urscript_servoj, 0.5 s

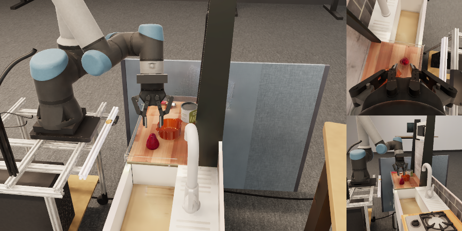R joints -197 -90 150 -159 -110 62, 335 -48 81, 5 -37 -93, -99 -16 1, 37. Camera 490 -933 668, -9 84 -53, 99 10 0
servoj([-3.4308, -1.5704, 2.6109, -2.7756, -1.9192, 1.0882])
rq_move(143)

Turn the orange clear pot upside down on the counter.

servoj([-3.0292, -1.3846, 2.4835, -2.6095, -2.2340, 1.6695])
rq_move(144)
